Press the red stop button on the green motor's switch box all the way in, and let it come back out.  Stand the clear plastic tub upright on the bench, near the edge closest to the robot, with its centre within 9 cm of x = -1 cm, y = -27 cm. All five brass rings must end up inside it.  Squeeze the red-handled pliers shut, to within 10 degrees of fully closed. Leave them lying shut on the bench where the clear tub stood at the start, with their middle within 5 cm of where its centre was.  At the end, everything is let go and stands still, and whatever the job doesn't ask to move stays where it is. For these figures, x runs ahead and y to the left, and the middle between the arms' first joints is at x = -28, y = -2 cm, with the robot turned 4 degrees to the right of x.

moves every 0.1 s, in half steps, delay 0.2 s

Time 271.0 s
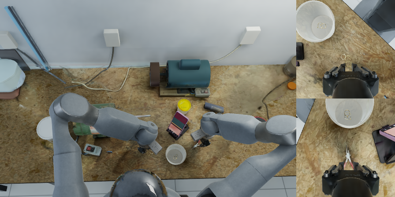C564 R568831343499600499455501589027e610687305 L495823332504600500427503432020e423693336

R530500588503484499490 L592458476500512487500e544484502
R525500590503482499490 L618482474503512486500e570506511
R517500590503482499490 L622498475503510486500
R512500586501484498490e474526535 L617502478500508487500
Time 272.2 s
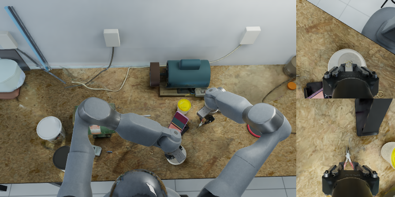C564 R577833374501600500437501578027e601693318 L534827323521598500419517444020e441709339

L503498503
hold
hold
hold
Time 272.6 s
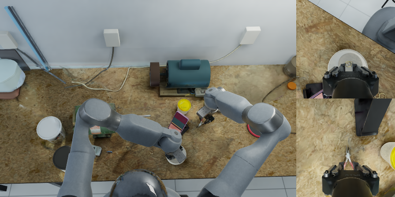C564 R577833375501600500437500578027e600693318 L535828323521598500419517443020e441712339

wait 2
R500500500500500500521 L499498502500500500517
R500498500500500500521 L497496501500500500517
R500482500500500500519 L496476501500500500513
R500466500500500500506 L492458499
R500428500 L481428500
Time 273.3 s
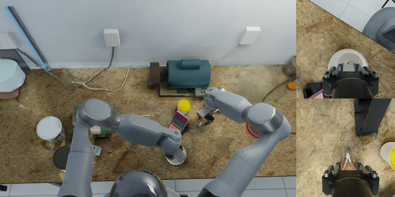C564 R576832375501600500437500577044e601692317 L535828324521598499420517443034e440711339

R501398498 L468408500
R501394503 L467432504503524503500e475422492
R501406503 L465468503506546506500e493436489
R503436499 L453496508508556509500
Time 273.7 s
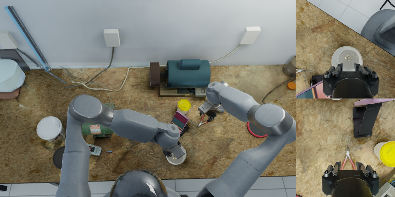C564 R576817375501600500437501577047e603685313 L531814324521598499418517445036e435702339

R502458501e516490478 L448502510508560509500
R503482497e513502487 L445504513507560511491
R500492500 L446504511507560511491e473504499
L448506512507560511494e465520503
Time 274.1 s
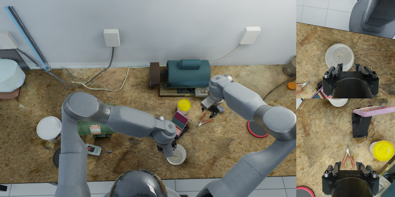C564 R576806375501600500437501577047e605680308 L522811326515599497402514484035e433692337

L453508503504560508500
L459508503504562508500
L455514508505560510500
L462520506505558510500e482532504
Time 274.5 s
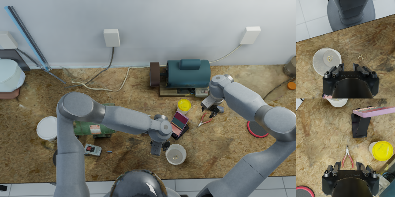C564 R576805375500600500437500577047e605680307 L512813329507600497405507530028e429693337

L465526503506556508500e477548507
L472560497501530503500
L473588498497506501500
L477580494
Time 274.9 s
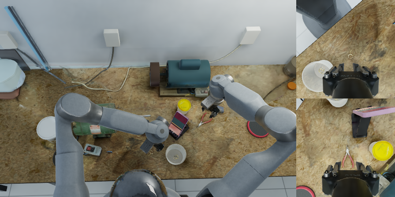C564 R576805375500600500437500578047e605680307 L505818332501600501423500564028e426697337

L492550499
L500522500
L499510497
hold
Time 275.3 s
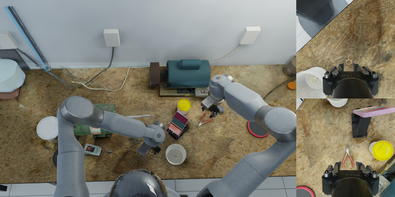C564 R576805375500600500437500578047e605680307 L502830331500600500424500565028e426706338

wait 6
L498504499
L496506499
L494506498
L496506499
